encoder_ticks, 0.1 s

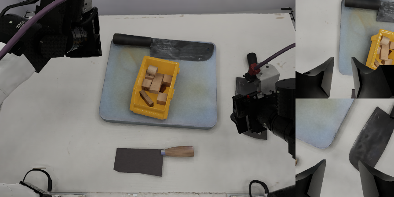R joints 15 49 34 -29 -1 -1, 238 -238 143, 67 23 -70, 35 -93 4, 61. L joints -25 88 87 -44 -15 -15, 380 174 258, 71 -2 -71, -1 -100 3, 35. Camera 1 8 736, 43 3 -90, 1 -100 -3
2221,2610,2440,1715,2031,2037,61,1766,3052,3033,1547,1872,1880,35

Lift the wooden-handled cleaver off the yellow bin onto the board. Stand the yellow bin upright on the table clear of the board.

2300,2637,2477,1679,2051,2003,61,1717,3121,3094,1472,1875,1843,35
